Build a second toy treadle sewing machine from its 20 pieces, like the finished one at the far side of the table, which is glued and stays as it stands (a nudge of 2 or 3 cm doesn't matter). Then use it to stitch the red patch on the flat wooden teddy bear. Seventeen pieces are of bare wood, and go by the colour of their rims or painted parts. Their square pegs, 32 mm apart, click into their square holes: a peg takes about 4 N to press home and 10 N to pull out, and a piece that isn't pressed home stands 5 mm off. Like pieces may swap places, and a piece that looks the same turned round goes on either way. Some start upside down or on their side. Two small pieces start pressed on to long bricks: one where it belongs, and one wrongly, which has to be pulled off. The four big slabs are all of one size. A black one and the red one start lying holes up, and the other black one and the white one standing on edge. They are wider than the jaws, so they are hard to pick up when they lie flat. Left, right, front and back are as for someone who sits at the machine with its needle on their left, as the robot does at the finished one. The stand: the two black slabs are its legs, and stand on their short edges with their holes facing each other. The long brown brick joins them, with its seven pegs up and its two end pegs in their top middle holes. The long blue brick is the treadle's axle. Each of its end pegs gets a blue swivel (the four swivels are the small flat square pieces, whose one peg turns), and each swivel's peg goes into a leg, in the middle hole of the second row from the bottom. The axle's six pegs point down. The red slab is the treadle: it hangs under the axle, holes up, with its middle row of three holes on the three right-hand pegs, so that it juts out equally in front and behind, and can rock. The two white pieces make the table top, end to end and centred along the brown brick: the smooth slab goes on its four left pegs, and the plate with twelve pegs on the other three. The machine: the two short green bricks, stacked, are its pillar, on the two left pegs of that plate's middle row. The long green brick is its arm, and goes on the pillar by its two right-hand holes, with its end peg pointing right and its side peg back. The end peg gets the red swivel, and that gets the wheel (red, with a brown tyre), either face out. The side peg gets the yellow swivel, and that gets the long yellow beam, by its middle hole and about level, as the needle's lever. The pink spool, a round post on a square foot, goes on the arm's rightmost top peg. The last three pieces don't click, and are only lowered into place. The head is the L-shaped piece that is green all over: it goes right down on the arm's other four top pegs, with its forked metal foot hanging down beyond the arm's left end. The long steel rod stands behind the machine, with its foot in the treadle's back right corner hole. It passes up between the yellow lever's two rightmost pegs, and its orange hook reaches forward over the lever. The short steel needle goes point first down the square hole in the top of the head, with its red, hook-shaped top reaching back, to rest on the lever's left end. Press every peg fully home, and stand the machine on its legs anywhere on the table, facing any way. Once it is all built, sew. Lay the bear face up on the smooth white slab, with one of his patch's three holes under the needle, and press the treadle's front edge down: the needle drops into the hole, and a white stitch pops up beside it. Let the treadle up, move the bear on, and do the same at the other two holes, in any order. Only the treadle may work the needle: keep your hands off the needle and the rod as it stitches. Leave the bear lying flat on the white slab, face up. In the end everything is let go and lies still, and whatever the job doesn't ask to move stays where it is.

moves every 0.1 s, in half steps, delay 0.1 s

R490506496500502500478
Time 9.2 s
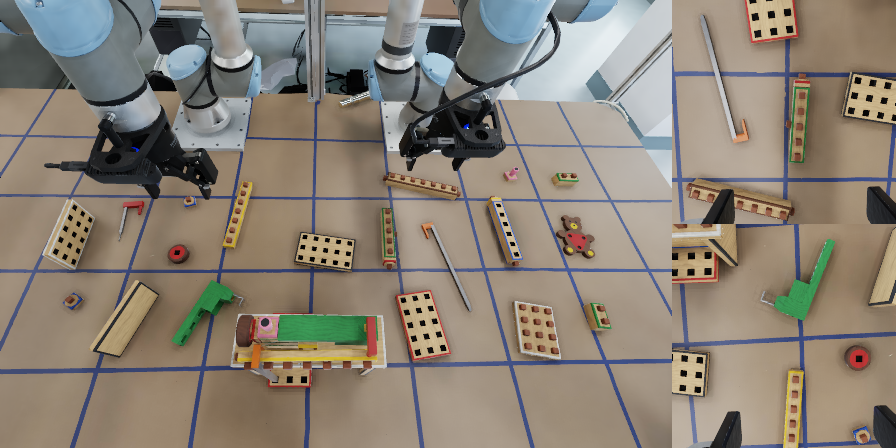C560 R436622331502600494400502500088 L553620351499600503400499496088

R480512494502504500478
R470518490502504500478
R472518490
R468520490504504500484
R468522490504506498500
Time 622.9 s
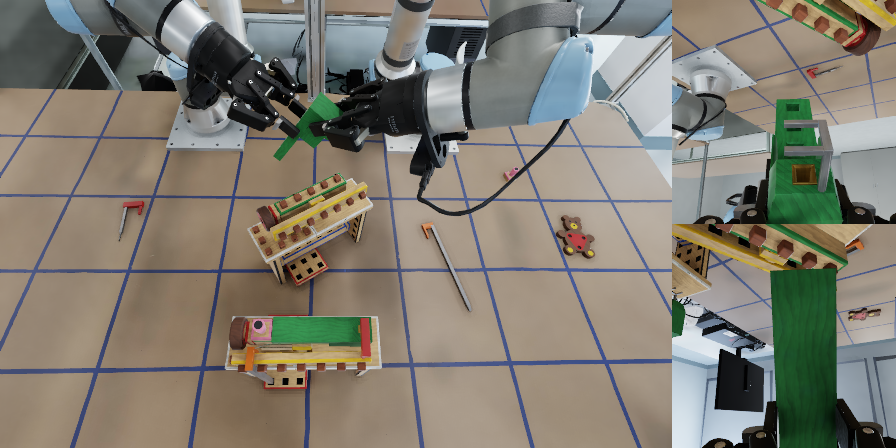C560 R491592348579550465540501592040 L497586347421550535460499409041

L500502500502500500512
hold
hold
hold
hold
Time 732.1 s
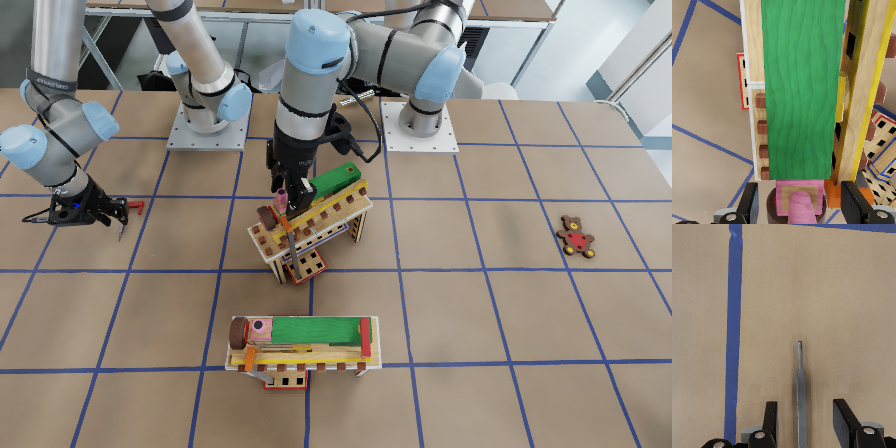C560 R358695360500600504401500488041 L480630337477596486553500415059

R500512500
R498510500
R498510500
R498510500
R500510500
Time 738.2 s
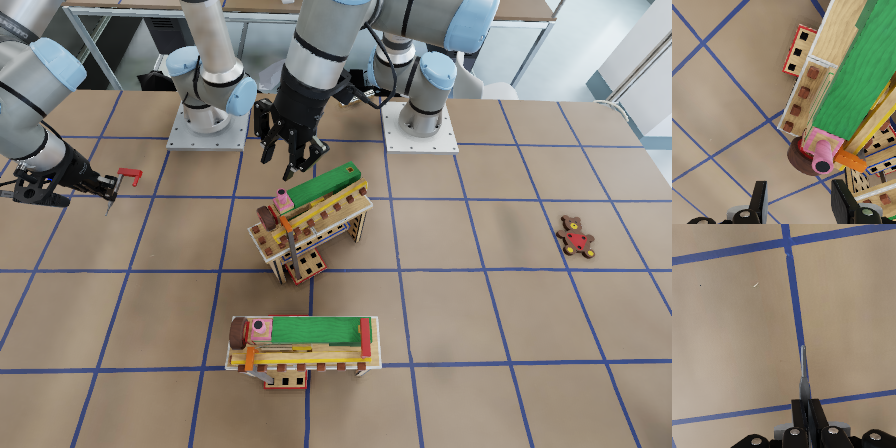C560 R375659357503598519401501513007 L478610342464592482579520443047

R522466496512516500493 L492492506502482510500
R526468496512516500493 L492492506502482510500
R528470494512518500493 L492492506504482510500
R532468494512518500493 L490492508504480510500
R536468494512520500493 L490492510504478510500
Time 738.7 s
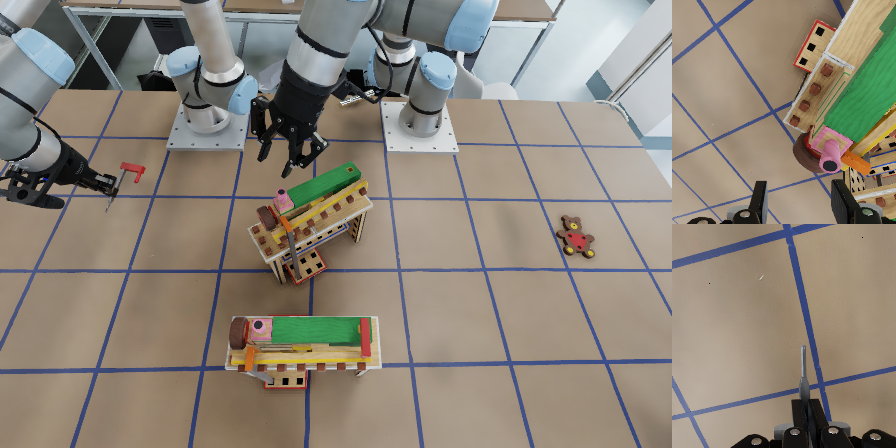C560 R379654356505597525402500522007 L477609342461590480584525451047

R538466494514520500493 L490492510504478512500
R532472494510516500493 L492494508504482510500
R534476494512518500493 L490494508504482510500
R536478494512518500493 L490496508504482510500
R540480494512520500493 L488496508504480510500
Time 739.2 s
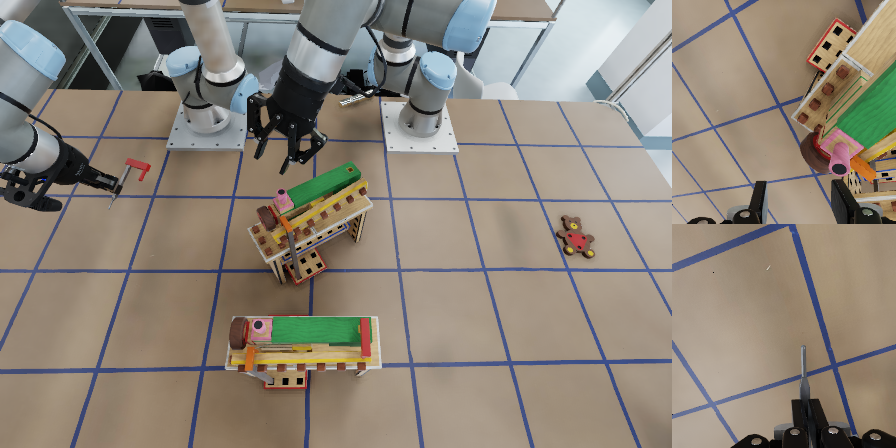C560 R384650356508595531405498531007 L476609343459588478587531461047

R544480492512520500493 L488496508504480512500
R546480492514520500493 L488494510504478512500
R538484494510516500493 L490496508502482510500
R540486492512516500493 L490496508504482510500
R540490492512518500493 L490496508504482510500
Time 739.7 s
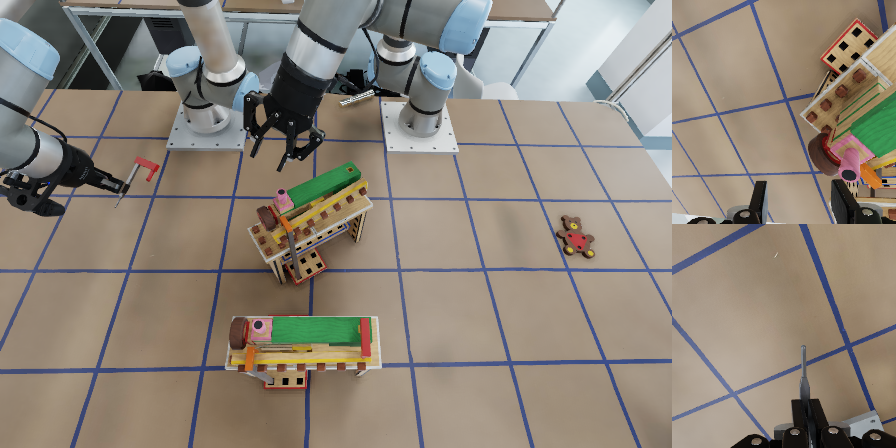C560 R389647355511593535408496539007 L474608344457587476588536470047

R544490492512518500493 L490496508504480510500
R548492492514520500493 L490496510504480512500
R550492492514520500493 L490498510504478512500
R542494494510518500493 L492498508504482510500
R542496492510518500493 L490498508504482510500
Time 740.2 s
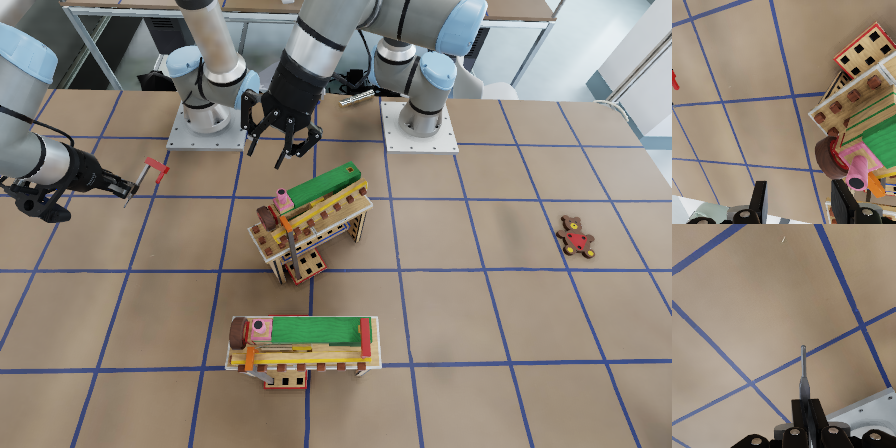C560 R395646354515590540412493548007 L473608345455585473589541480047

R542496492512518500493 L490498508504482510500
R546498492512518500493 L490500508504480510500
R548498492514520500493 L488500510504480510500
R550498492514520500493 L490500510504478512500
R542498492512516500493 L492500508502482510500
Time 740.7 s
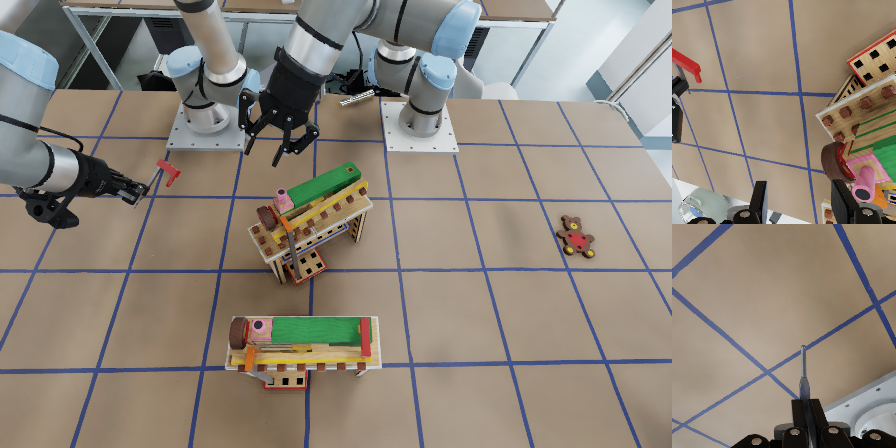C560 R402646353519588544418489556007 L471609347453583470588546491047

R542498492512518500493 L492500508502482510500
R542498492512518500493 L492502506502482510500
R546498492512520500493 L492502506504480510500
R548498492512520500493 L490504508504480510500
R550498492512520500493 L490504508504478510500
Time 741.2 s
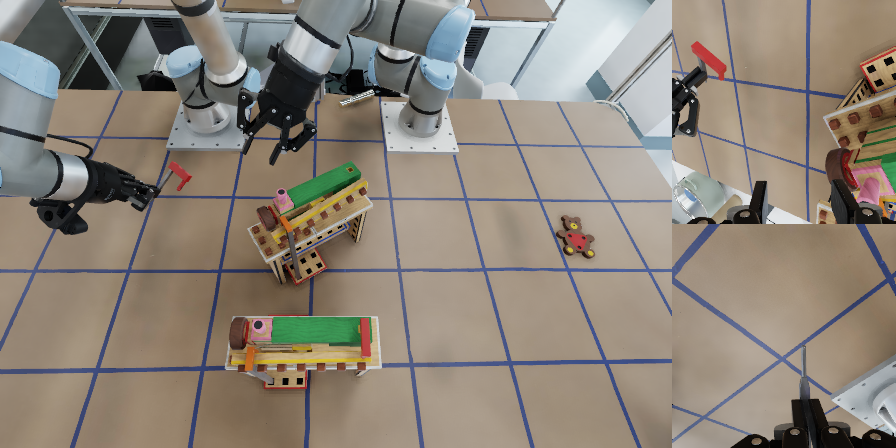C560 R408645352523585548423486562007 L470609347452581467586551499047

R542498494510516500493 L492504506504482510500
R542498492512516500493 L492504506504482510500
R542498492512518500493 L494504506504482510500
R546498492512518500493 L492504506504480510500
R548498492514520500493 L492506508504478510500
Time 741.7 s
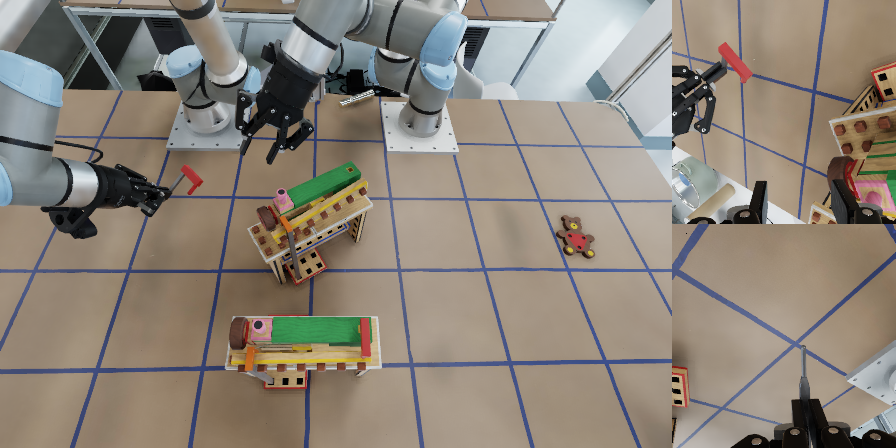C560 R415645350527582550429482568007 L468610348451580464583555509047

R550498492514520500493 L492506508504478512500
R542498492512518500493 L494504506502482510500
R542498492512518500493 L494506506504482510500
R544498492512518500493 L494506506504482510500
R546498492512518500493 L494506506504480510500
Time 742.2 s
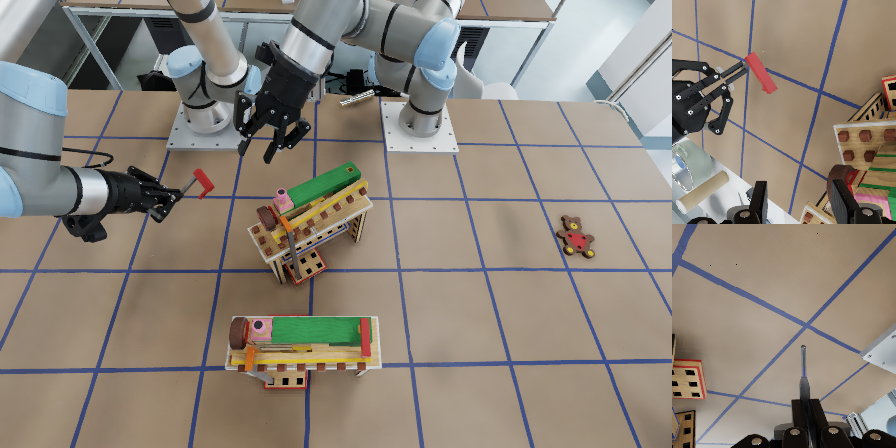C560 R421645349532578553436477574007 L467611349451578461579559518047

R548498492512520500493 L494508506504478510500
R550498490512520500493 L494508506504478512500
R542498492510518500493 L496506504502482510500
R542498492512518500493 L496506504504482510500
R544498492512518500493 L496508504504482510500
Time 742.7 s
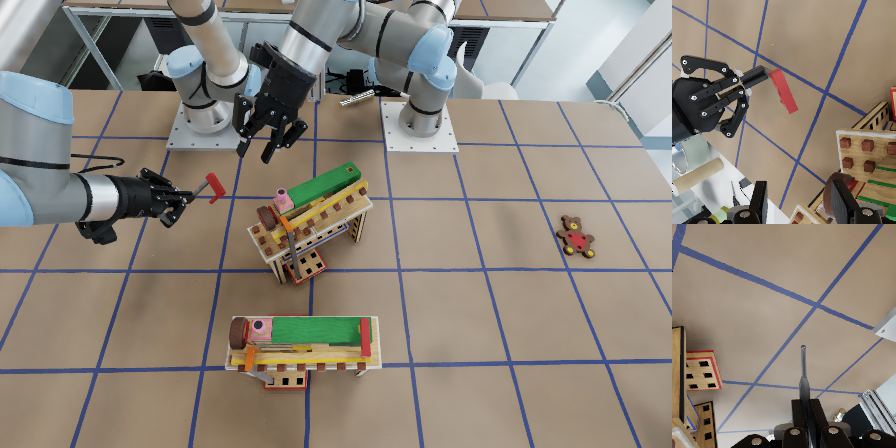C560 R428645348538575554445472578007 L466613350451576457572563528047

R546498492512518500493 L494508504504480510500
R548498492514520500493 L494510504504480510500
R550498492514520500493 L494512504504478510500
R542498492512516500493 L496510504504482508500
R530498494508512500493 L494516506506474514500
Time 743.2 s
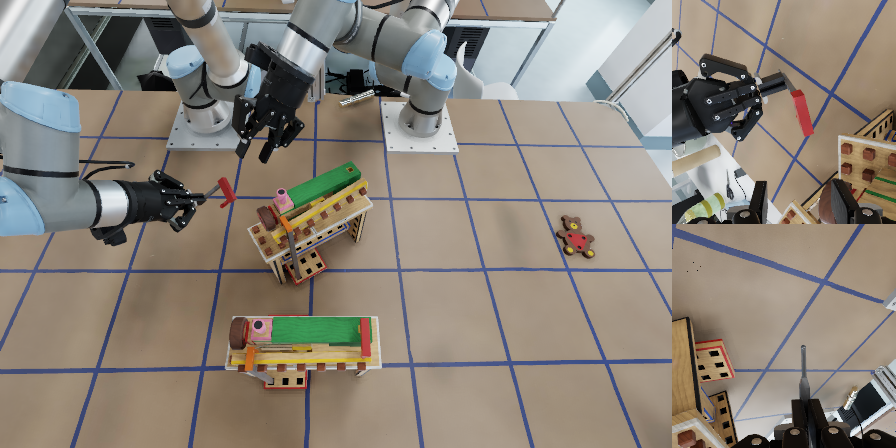C560 R434645347543572555452467581007 L465613350452574454566566536047

R518498496504508498493 L492520506508464518500
R510500498 L490530508508460522500
R506500498 L488534508508458522500
L488536508508462520500
L486534504506472514500
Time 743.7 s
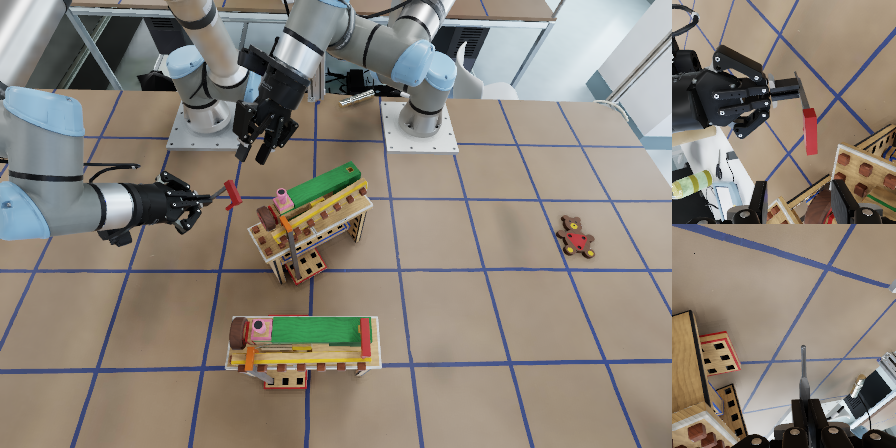C560 R437645346546570555455465582007 L464617351454571447551570550047

L486534502504482510500
L486532498502490504500
L488530498
L488528496
L490524496
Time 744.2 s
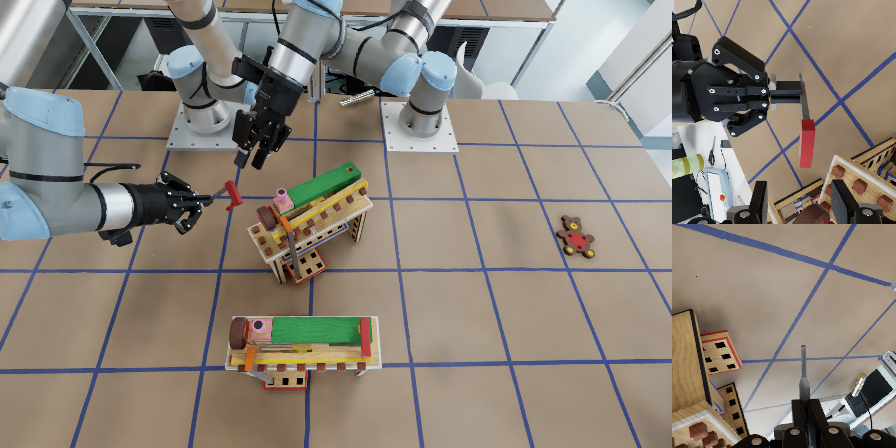C560 R437645346546570555455465582007 L462622351455571445544571555047

L490522496
L492520496
L492518496
L492518498
L494516498
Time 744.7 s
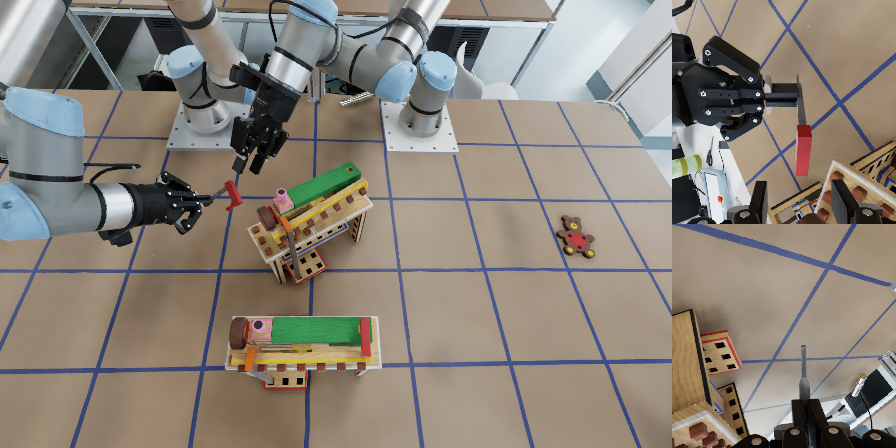C560 R437645346546570555455465582007 L460624351456571445544571555047

L494514498
L494512498
L496512498
L496510498
L496510498
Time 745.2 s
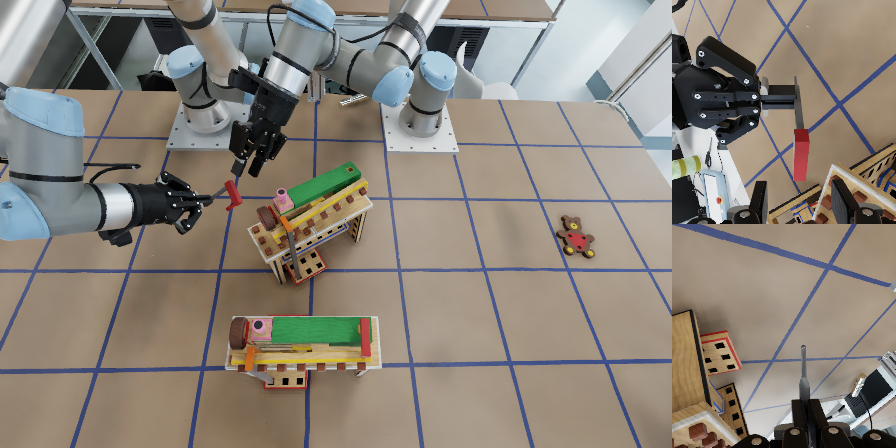C560 R437645346546570555455465582007 L459626350456571445544571555047

L496510498
L496510500
L496510500
L498510500
L498510498
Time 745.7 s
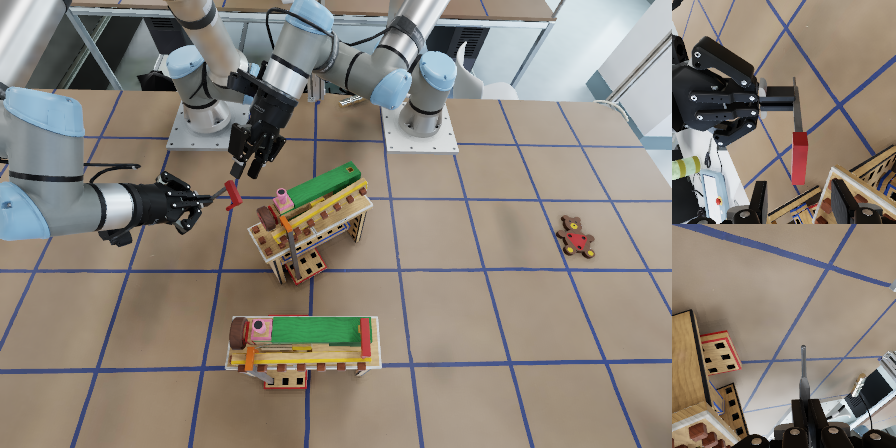C560 R437645346546570555455465582007 L459628350456571445544571555047

L498508498
L496508498
L496508498
L498506500
L498504500
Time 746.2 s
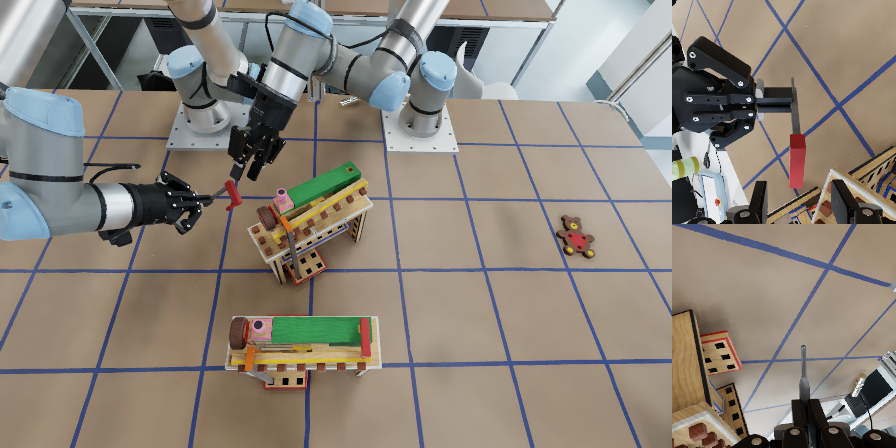C560 R437645346546570555455465582007 L458629350456571445544571555047

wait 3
L496510494
L490516488
L486522484500502500500
L486518482
L486518482
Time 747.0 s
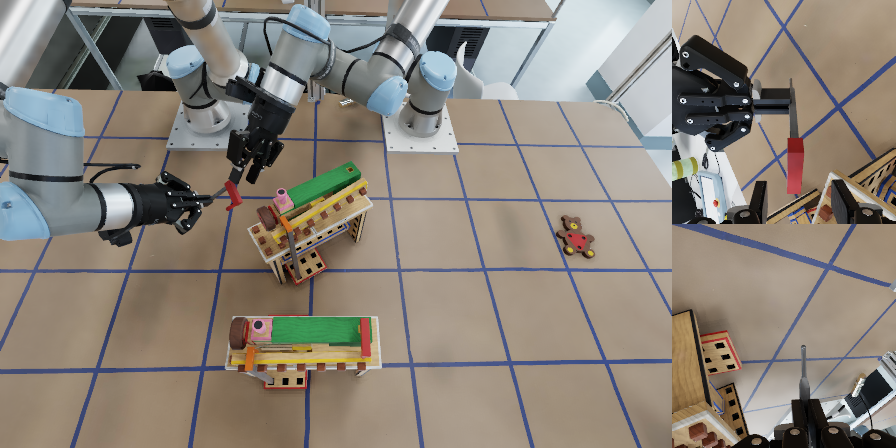C560 R437645346546570555455465582007 L457631349456571445544571555047

L488518484
L488518484
L490516484
L490516484
L490514486
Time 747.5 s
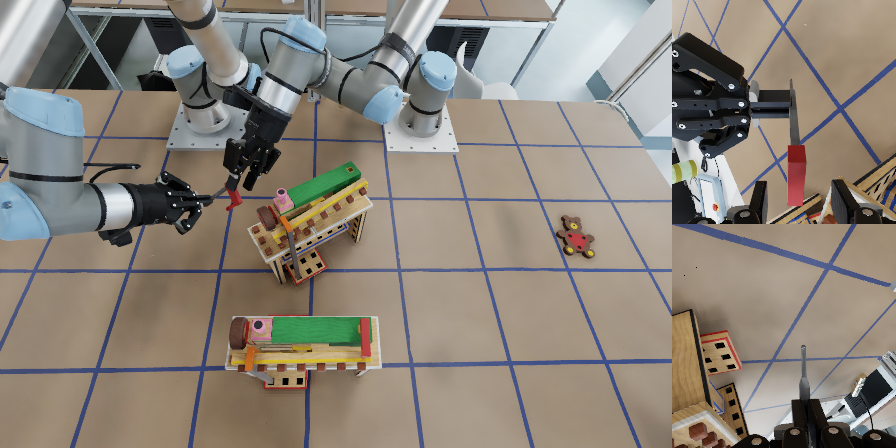C560 R437645346546570555455465582007 L455634347455571445545571555047

L492512486
L492512488
L492510488
L492510490
L494506492
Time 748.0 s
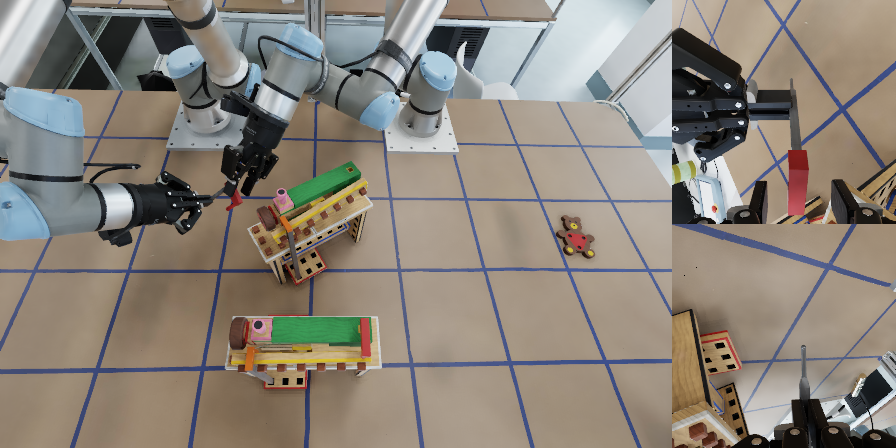C560 R437645346546570555455465582007 L454636345455571445545571555047

L494506492
L496506492
L496504494
L496504494
L496504494
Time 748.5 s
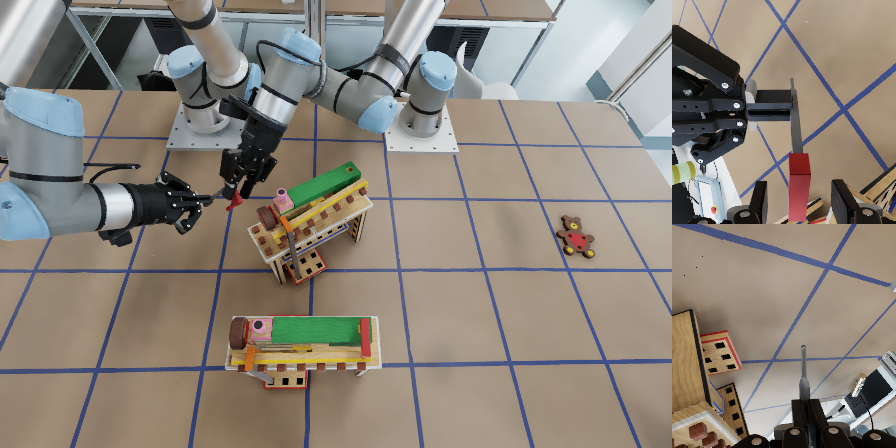C560 R437645346546570555455465582007 L453637344455571445545571555047

L496504494
L496504494
L496504494
L496504494
L496504494
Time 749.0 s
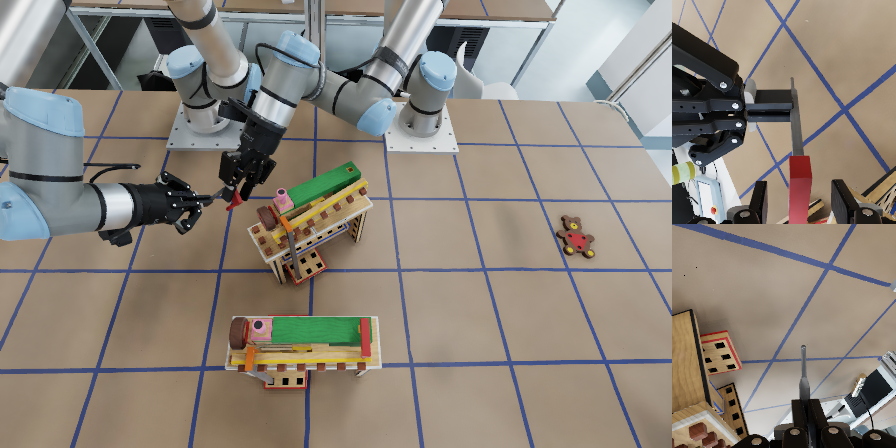C560 R437645346546570555455465582007 L453638343455571445545571555047

L496504494
L496504494
L496504494
L496502496
hold
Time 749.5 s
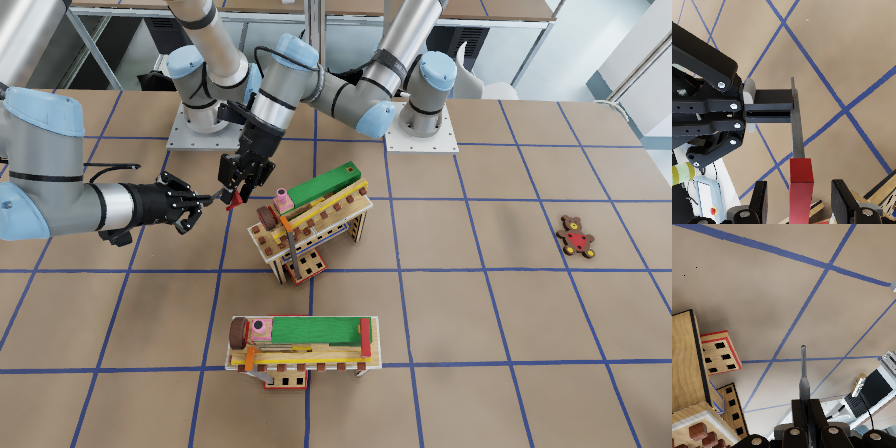C560 R437645346546570555455465582007 L452639343455571445545571555047

L498500498500500500460
L498498500500500500460
L500498500500500500460
hold
L500500500500500500466
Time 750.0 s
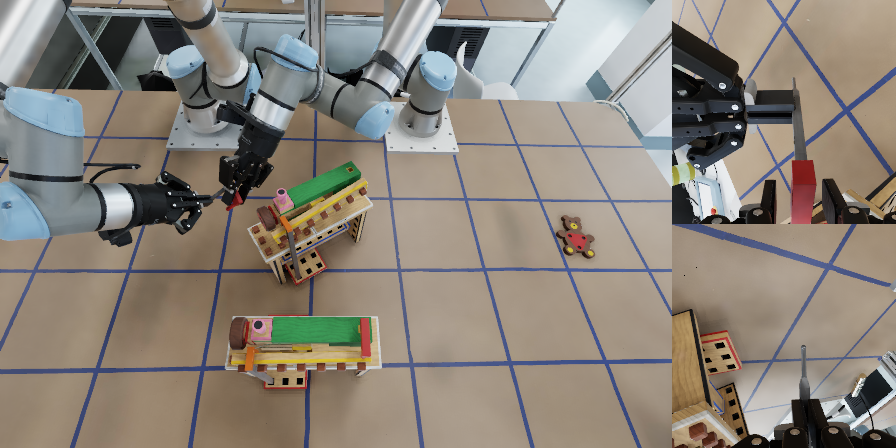C560 R437645346546570555455465582007 L452639342455571445545571555027

L500500500500500500481
L500500500500500500488
L500500500500500500488
L500500500500500500488
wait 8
R500500500500500500527
R500500500500500500527
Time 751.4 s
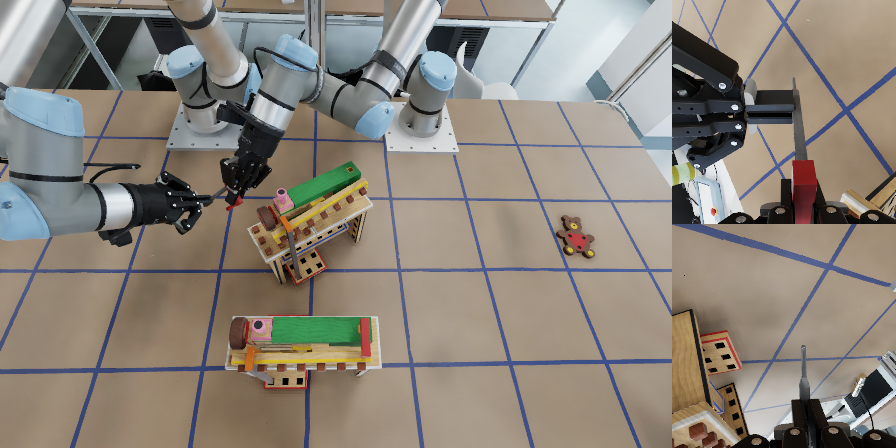C560 R437645346546570555455465582007 L452639342455571445545571555013

R500500500500500500527
R500500500500500500527
R500500500500500500524
R500500500500500500509
hold
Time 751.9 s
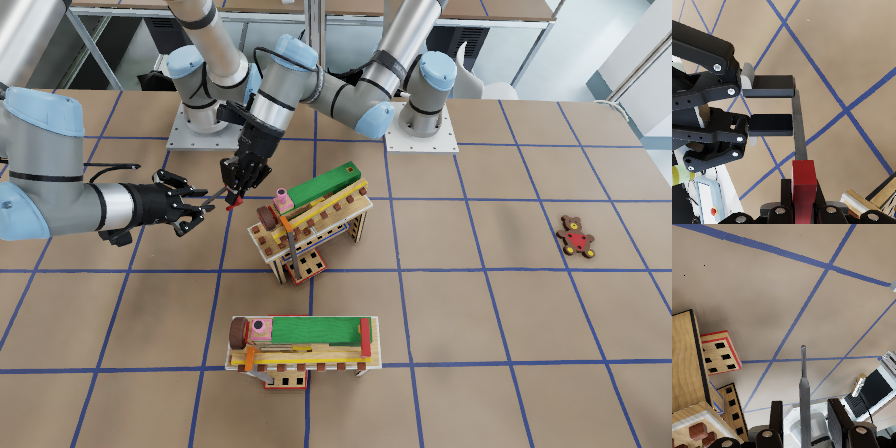C560 R437645346546570555455465582034 L452639342455571445545571555013

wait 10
R494490494
R490482488
R488480486
R484476480
R480472478
R478468476
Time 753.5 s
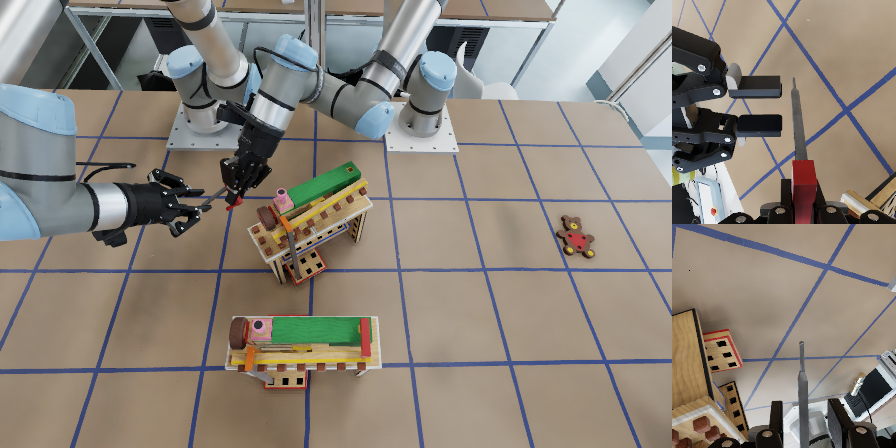C560 R436642344546570555455465582034 L452639342455571445545571555013

R478466474
R480472478
R480470482 L504494500
R478468486 L506490500
R476466488 L508484500
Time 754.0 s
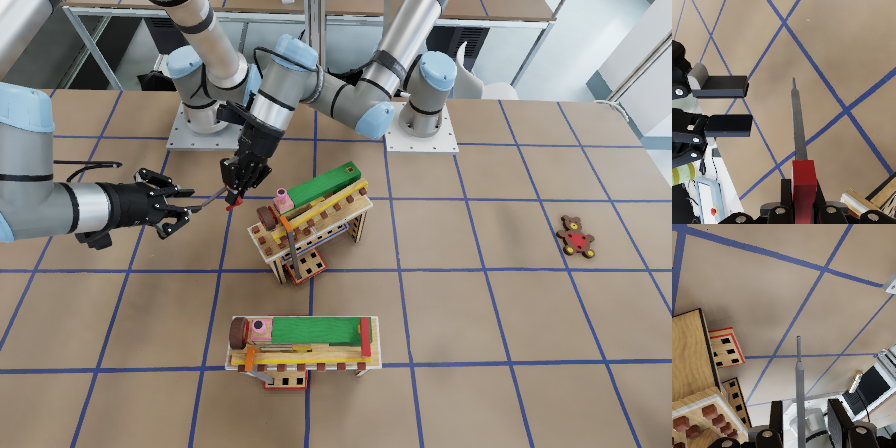C560 R433638341546570555455465582034 L452639342455571445545571555013

R474462488 L510480502
R474462488 L510476502
R472460488 L510476502
R476466490 L508478500
R472474492 L510474500
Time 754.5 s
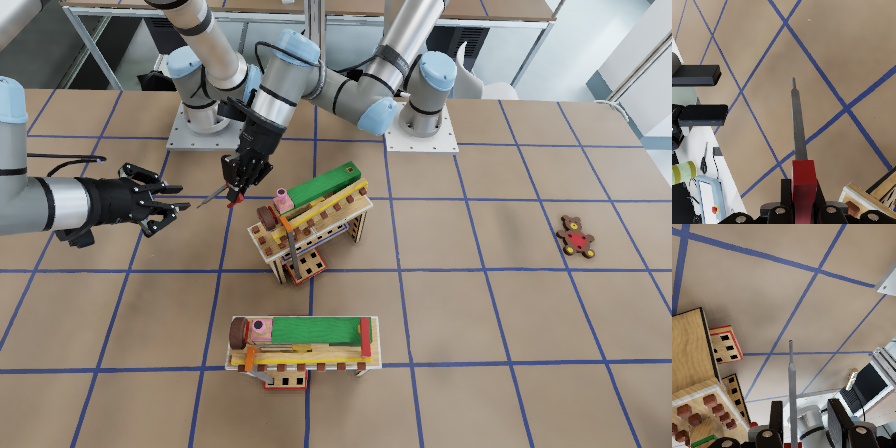C560 R429633340546570555455465582034 L453637343455571445545571555013

R466480494 L512468500
R460484496 L516462500
R456486498 L518458500
R452486498 L518454502
R452486498 L518454502
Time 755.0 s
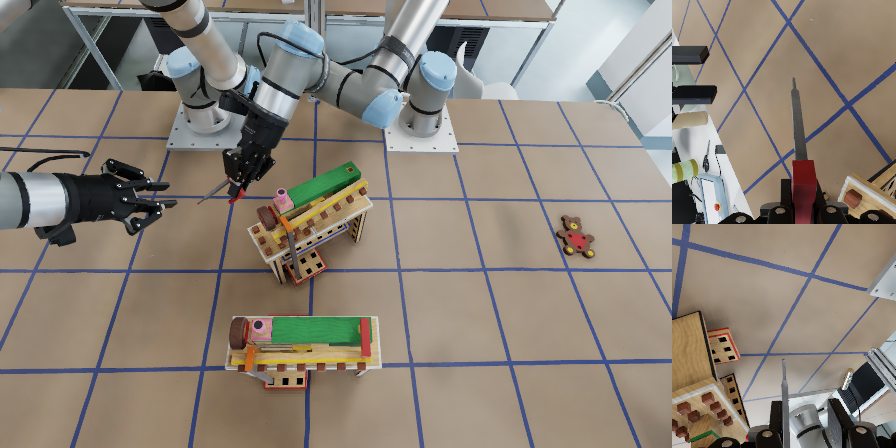C560 R424629339546570555455465582034 L455632343455571445545571555013

R458488498 L516460502
R458492500 L516458502
R460496500 L518458500
R458498500 L518454500500500498490
R456500498 L520452502
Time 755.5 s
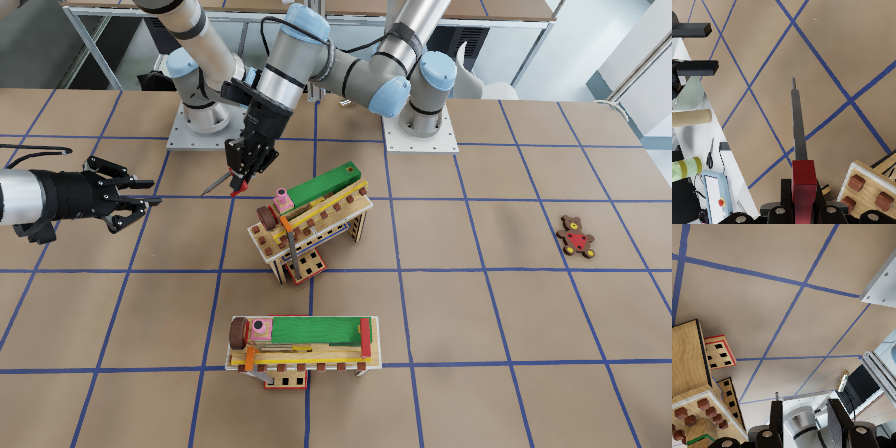C560 R418628339546570555455465582034 L457627343455571445545571555013

R456500498 L520450502
R456500498 L520450502500500496490
R456500498 L520450502
R462500500 L518456502
R472500500 L518458502500502494490
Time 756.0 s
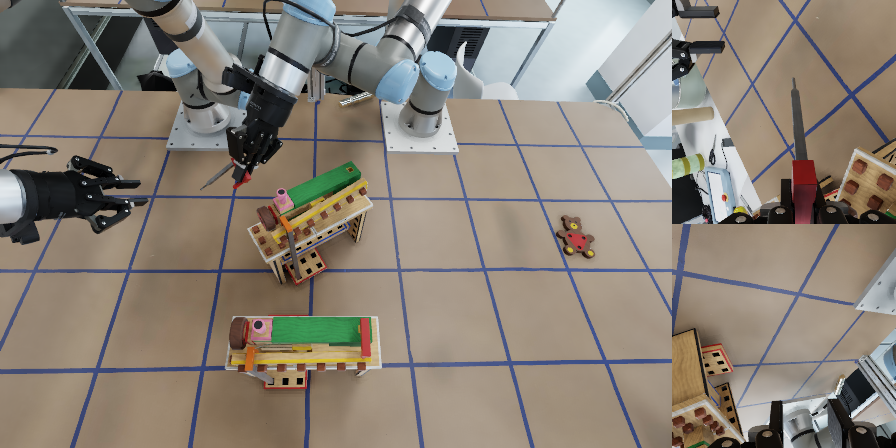C560 R411628338546570555455465582034 L460619344456572446546570555013

R482500500 L520456502502502490490
R490500500 L520454502502502486490
R494500500 L522452502502502484490
L522452502502502482490
L522452502502502482490
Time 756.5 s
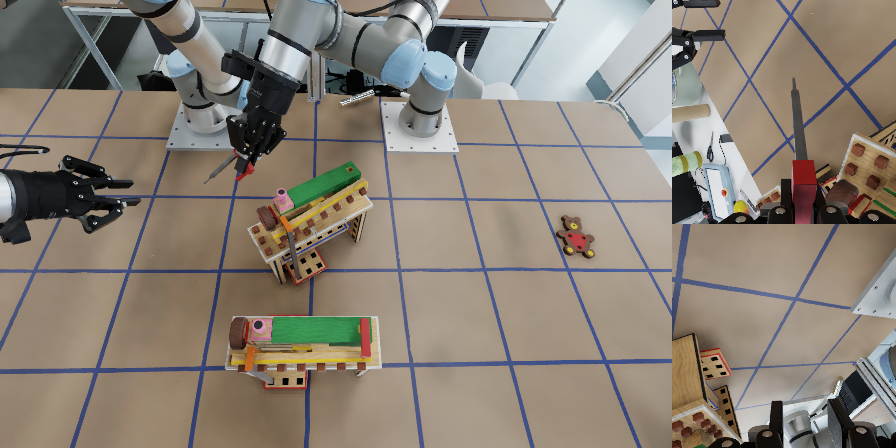C560 R409628338546570555455465582034 L463614344460574447550567555013

L522452504502502482490
L524452504502502482490
L526454504502502482490
L528454504502502482490
L528454504502502482490
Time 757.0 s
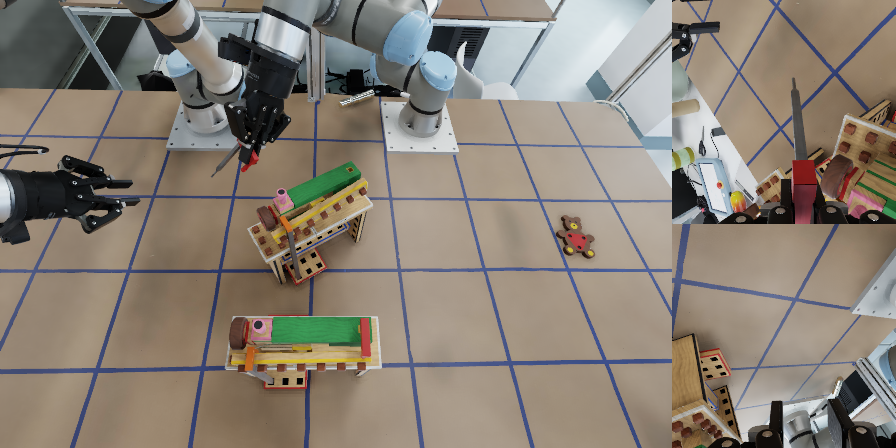C560 R408628338546570555455465582034 L467607344467579448558560555013

L530454504502502482490
L530454506502502482490
L530456506502502482490
L534460506502502482490
L536464506502502482490
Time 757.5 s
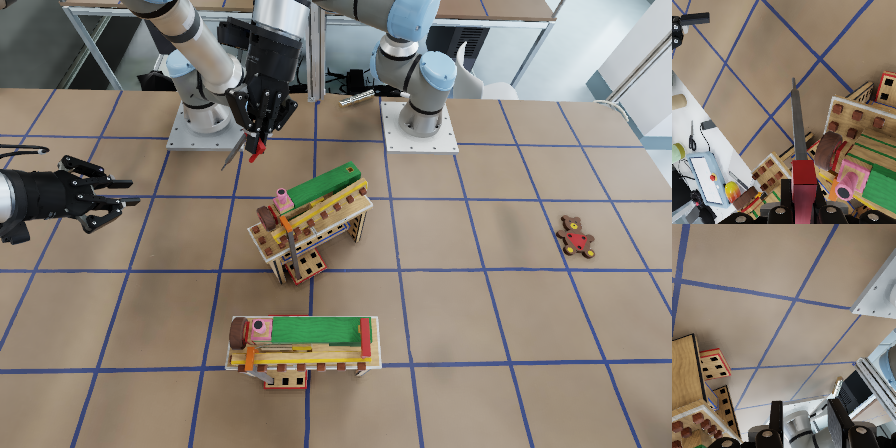C560 R408628338546570555455465582034 L471601345474582449563554556013

L540468506502502482490
L542470506502502482490
L544470506502502482490
L546472506502502482490
L546472506502502482490
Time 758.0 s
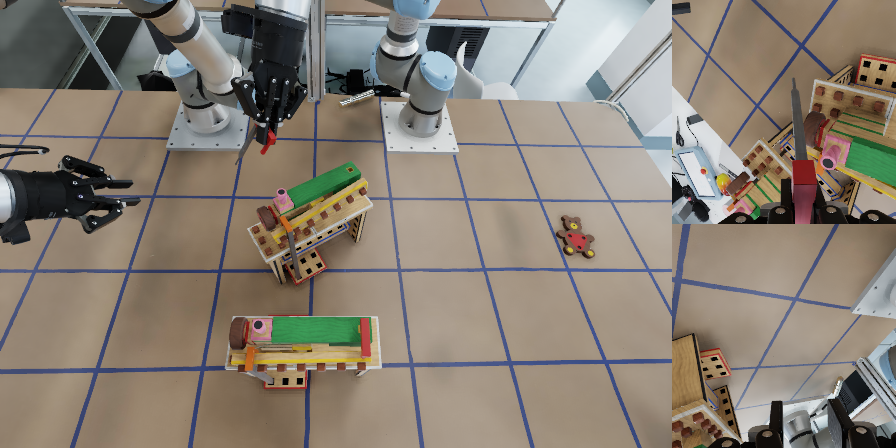C560 R409628338546570555455465582034 L477596346482585451569547555013

L548476506502502482490
L550482506502502482490
L550486506502502482490
L552488506502502482490
L552490506504502482490
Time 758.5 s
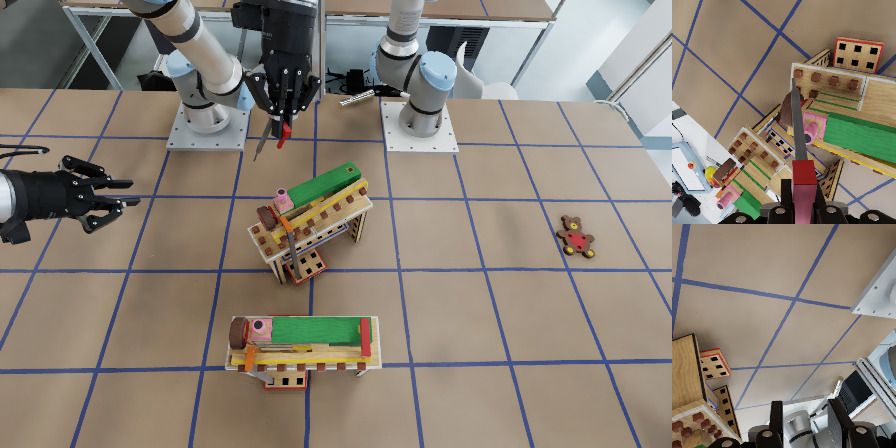C560 R409628338546570555455465582034 L484594346489587452574539555013

L552490506504502482490
L552490506504502482490
L552492506502502482490
L552492506502502482490
L554494508502502482490
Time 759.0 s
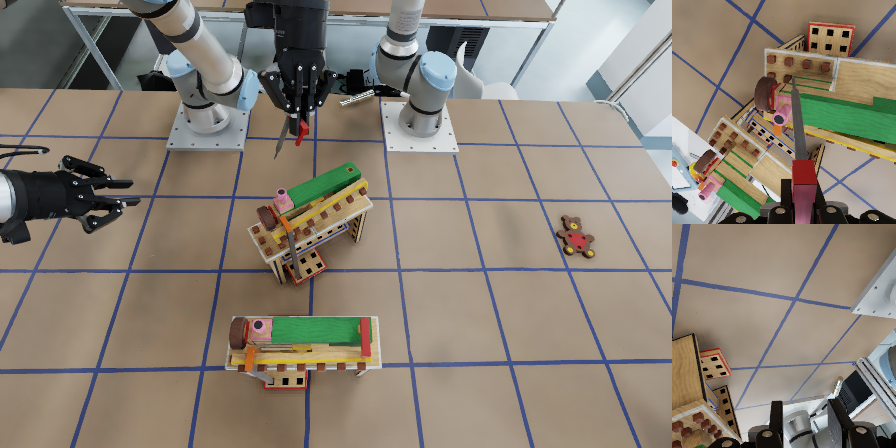C560 R409628338546570555455465582034 L490593347496589454577532555013

L554496508502502482490
L554496508502502482490
L554498508502502482490
L554498506502502482490
L554500506502502482490
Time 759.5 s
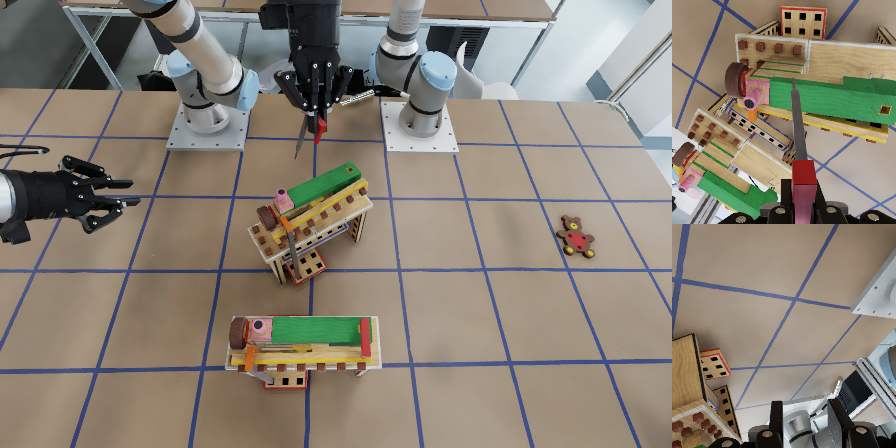C560 R409628338546570555455465582034 L499593348505589455581523554013

L552500506502500482490
L552500508502500480490
L552500508504502480490
L552500508504502482490
L550502508504502482490
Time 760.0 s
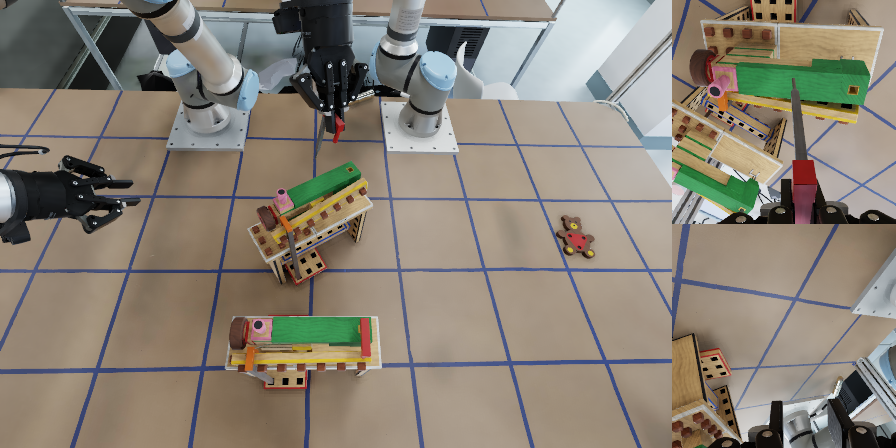C560 R409628338546570555455465582034 L506593349512589455583515554013

L548502506502502484490
L542502506502502486490
L536506504502500488490
L530510504502500490490
L524514504500500492490
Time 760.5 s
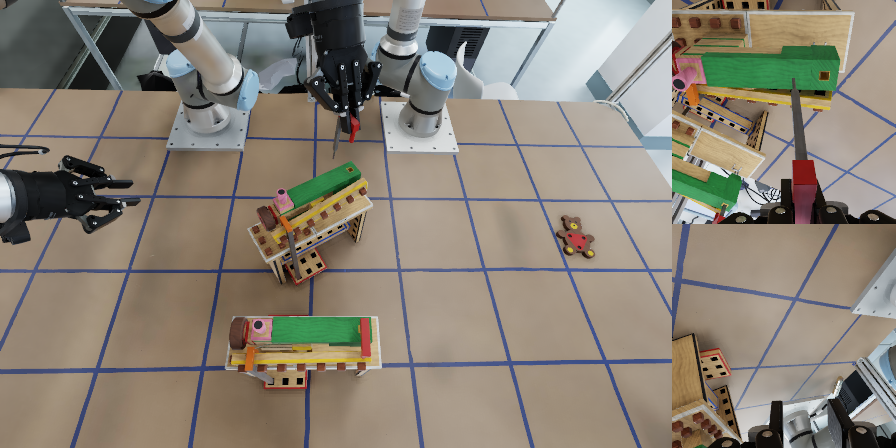C560 R409628338546570555455465582034 L512593350519588457584508553013

L522514504500500494490
L518514502
L516514502500500496490
L516512502
L514512502500500496490
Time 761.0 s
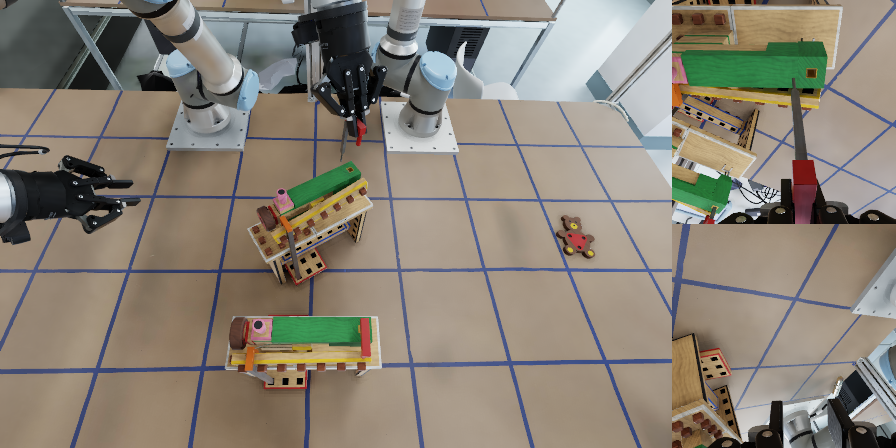C560 R409628338546570555455465582034 L515596350522588457585505553013

L514510502
L512510502500500496490
L510508500
L510506500
L510506500500500496490
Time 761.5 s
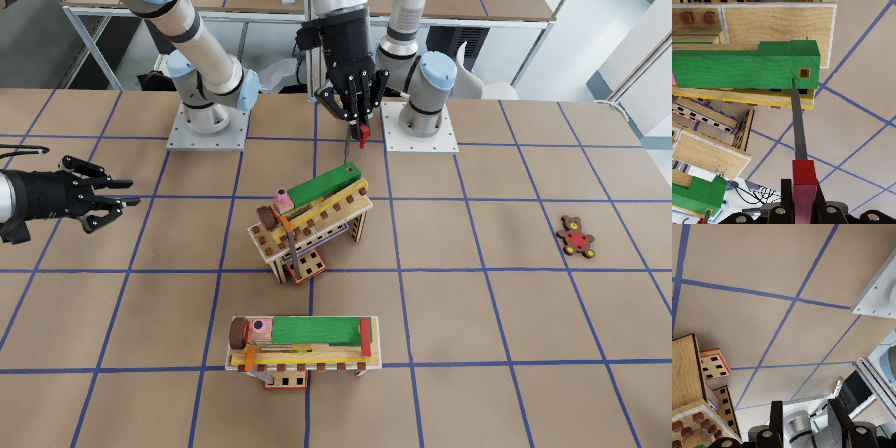C560 R409628338546570555455465582034 L516598350523587457585504553013

L508506500
L508504502
L508504502
L508504502
L508504502
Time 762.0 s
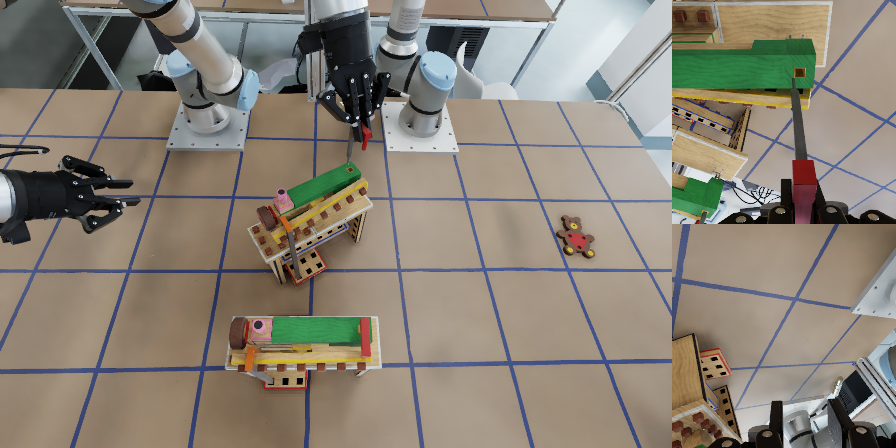C560 R409628338546570555455465582034 L517599351525587457585502553013

L508504500500500498490
L508506500
L508506500
L508506500
L506504500
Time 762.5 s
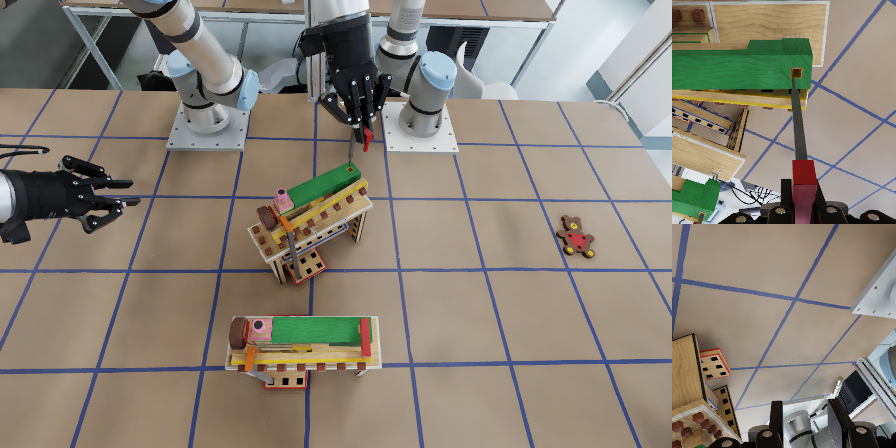C560 R409628338546570555455465582034 L518600351525587457585502553013

L504502500
L504500500
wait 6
L500502502
L500504502
L500506502
L498506502
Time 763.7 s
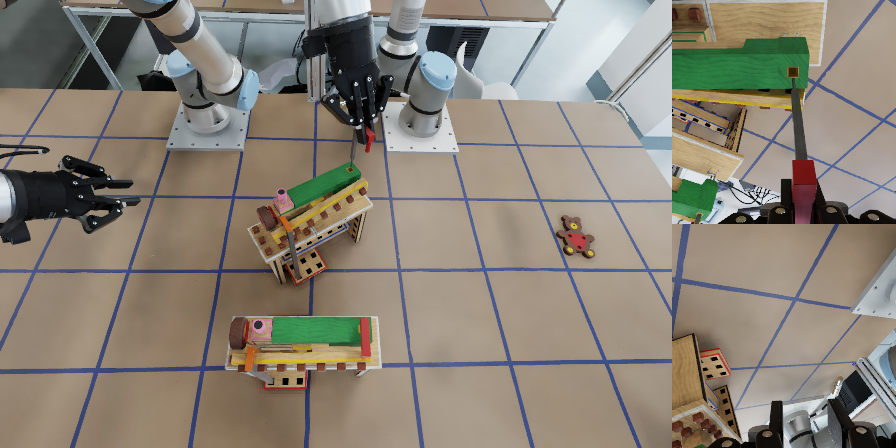C560 R409628338546570555455465582034 L519600351525587457585501553013

L498508502
L498508502
L498506500
L498504500
hold
